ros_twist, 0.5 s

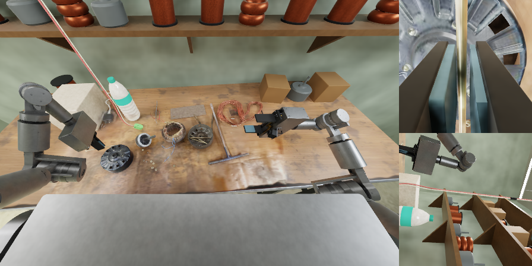R 367 -188 274, -12 98 16, -15 -18 97, 68. L 369 466 115, -13 -16 -98, 92 35 -18, 5. Base. Head 0 54. Camera 77 1 633, 58 1 -82, 0 -100 -1

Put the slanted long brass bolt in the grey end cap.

right_twist: {linear: {x: 0.000, y: 0.000, z: 0.000}, angular: {x: 0.00, y: 0.00, z: 0.00}}
right_gripper: {position: 0.068}
left_twist: {linear: {x: 0.014, y: -0.195, z: 0.020}, angular: {x: -0.36, y: -0.25, z: -0.62}}
left_gripper: {position: 0.000}
cmd_vel: {linear: {x: 0.000, y: 0.000}, angular: {z: 0.004}}
head: {pan: 0.00, tilt: 0.00}
